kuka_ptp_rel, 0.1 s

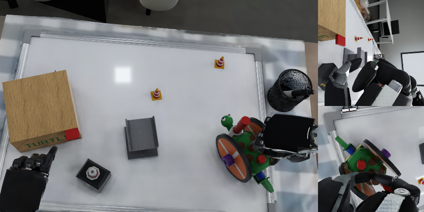R joints -103 -73 96 -86 15 -36 7, 376 -196 144, 0 23 -97, 11 97 23, 0, tips 18 35 142, 0 59 136, -6 41 89, -15 37 86, -37 37 81. L joints 4 57 -17 -128 -52 33 41, 301 241 180, 79 -55 -26, 9 -31 95, 30, tips 42 19 135, 56 72 124, 45 47 85, 53 47 79, 68 35 63. Camera 133 65 881, 39 -3 -92, 12 -99 8

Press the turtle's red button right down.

R: PTP_REL {A1 0.43, A2 -0.12, A3 -0.08, A4 -0.15, A5 0.21, A6 0.21, A7 -0.45}
L: GRIP(35.3)
